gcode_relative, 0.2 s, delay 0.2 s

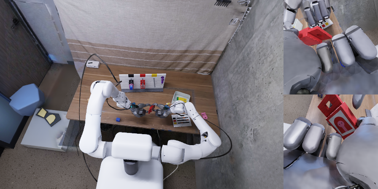R 464 -114 179, 41 89 -18, 36 2 93, 42, tips -25 -138 238, -22 -186 238, -4 -138 138, 19 -142 130, 32 -145 124. L 440 -95 193, 9 -100 0, -35 -4 -93, 53, tips -54 137 231, -52 198 232, -18 138 131, 4 142 127, 23 144 123. Camera -184 -41 1394, 54 2 -84, 7 -100 2

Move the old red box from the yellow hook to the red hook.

T1 G91 G1 X-4.4 Y4.6 Z1.0 A3.7 B0.0 C-1.8 S0.0
T2 G91 G1 X0.3 Y14.9 Z-1.6 A-1.9 B3.8 C6.4 S43.7
T2 M100 (thumb) 0.9 1.8 -0.3
T2 M100 (index) 0.5 -1.1 -0.1
